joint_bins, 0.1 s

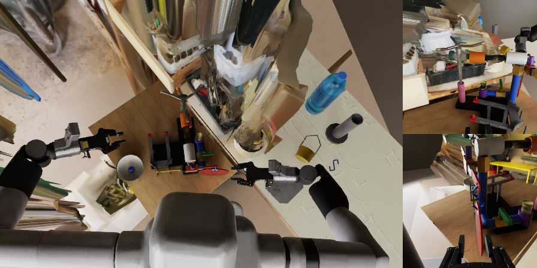R joints -5 60 -33 -91 44 -25 63, 261 -124 49, 2 98 -20, 100 -3 -7, 32. L joints -52 89 88 -90 -69 -28 -59, 360 287 140, 32 -88 -34, -94 -34 0, 23. Camera 46 10 1223, 30 -1 -95, 3 -100 1

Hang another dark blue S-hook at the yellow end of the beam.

125 139 133 127 126 115 133 118 128 128 128 128 128 128 128 89
